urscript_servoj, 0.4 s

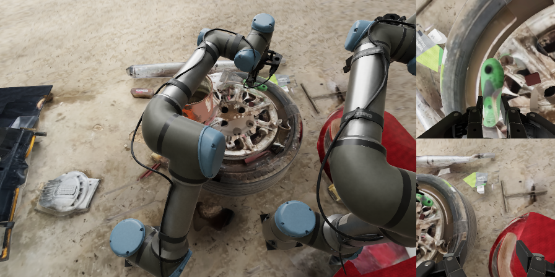R joints -116 -86 -86 -84 106 -25, 439 -560 421, 34 14 -93, 2 -99 -14, 76. L joints -122 -127 -55 -83 92 88, 583 -242 248, 7 -4 -100, -86 50 -8, 30. Camera -160 11 1053, 51 -3 -86, -10 -99 -2
servoj([-2.0327, -1.5071, -1.5096, -1.4656, 1.8514, -0.4380]) # right
rq_move(33) # right
servoj([-2.1355, -2.2119, -0.9548, -1.4522, 1.6016, 1.5290]) # left
rq_move(168) # left

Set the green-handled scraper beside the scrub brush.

servoj([-2.0871, -2.1529, -0.7837, -1.6640, 1.5996, 1.5596]) # left
rq_move(255) # left
